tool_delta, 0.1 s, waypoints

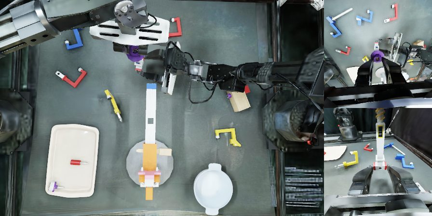R -30 635 174, -94 27 18, 18 -1 98, 39. L -41 499 171, 4 100 2, 99 -4 -10, 23. Camera 699, 5 100 7, 100 -5 0

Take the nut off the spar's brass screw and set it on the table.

R502500499500501500461 L502498504500500453477
